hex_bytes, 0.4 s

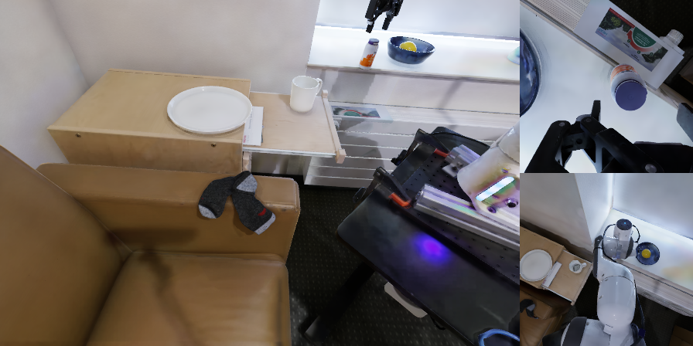R 443 281 1013, 0 100 0, -86 0 -51, 83. Camera 417, 4 72 69, 100 -5 0

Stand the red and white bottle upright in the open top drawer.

81F7E5879800800800126
